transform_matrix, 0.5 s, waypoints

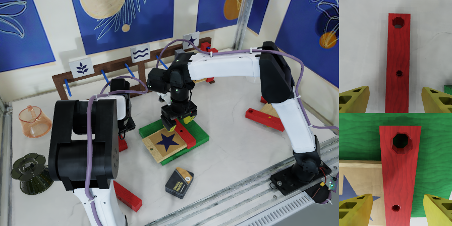R 307 -9 67, 3 -2 -100, 15 -99 3, 54. L 373 203 64, 48 7 -87, 14 -99 0, 56. Camera -200 257 693, 65 -29 -70, -41 -91 0
right matrix: 0.988 0.150 0.025 0.307 0.151 -0.988 -0.023 -0.009 0.021 0.027 -0.999 0.067; gripper: 0.054
left matrix: 0.863 0.145 0.484 0.373 0.128 -0.989 0.067 0.203 0.489 0.004 -0.872 0.064; gripper: 0.056

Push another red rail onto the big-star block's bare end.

right matrix: 0.988 0.152 0.020 0.306 0.152 -0.988 -0.028 -0.011 0.016 0.031 -0.999 0.064; gripper: 0.055
left matrix: 0.863 0.129 0.488 0.386 0.114 -0.992 0.061 0.201 0.492 0.002 -0.871 0.039; gripper: 0.057
